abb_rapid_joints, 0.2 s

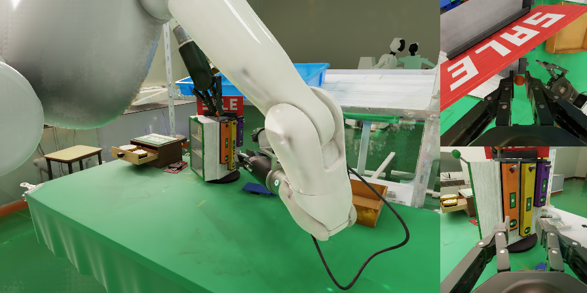R joints 34 -49 -58 34 16 -86 -67, 359 -139 142, 66 75 -1, 75 -66 1, 37. L joints -139 69 96 -78 64 71 -145, 401 -30 252, 5 -44 -90, -1 -90 44, 16. Camera -435 -534 422, 82 49 -28, 51 -86 0
T_ROB_R: MoveAbsJ [33.9,-48.6,-58.5,33.9,15.8,-85.9,-67.3], vmax, fine, tool0;
T_ROB_R: g_MoveTo 37.2;
T_ROB_L: MoveAbsJ [-138.7,69.5,96.4,-78.1,63.6,71.2,-145.0], vmax, fine, tool0;
T_ROB_L: g_MoveTo 16.0;

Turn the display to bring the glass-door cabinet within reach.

T_ROB_R: g_MoveTo 37.6;
T_ROB_L: g_MoveTo 32.2;
